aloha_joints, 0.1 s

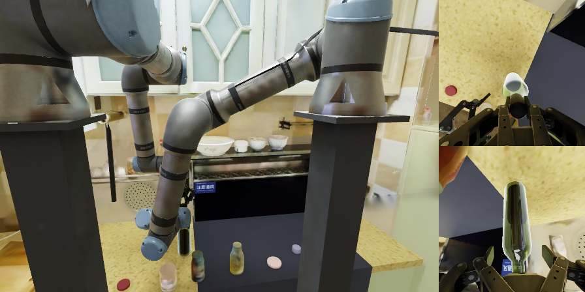R joints -20 -206 -49 -25 36 -79, 517 94 197, 72 -37 -58, 45 89 -1, 88. L joints -99 -184 -76 -10 90 -32, 566 75 256, 1 0 -100, 37 -93 1, 30. Camera -435 53 815, 96 -16 -23, -16 -99 0
[-1.731, -3.209, -1.324, -0.175, 1.570, -0.555, 0.34, -0.347, -3.596, -0.853, -0.430, 0.627, -1.375, 1.00]

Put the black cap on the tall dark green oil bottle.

[-1.729, -3.211, -1.323, -0.174, 1.569, -0.172, 0.01, -0.347, -3.596, -0.853, -0.430, 0.627, -1.375, 1.00]
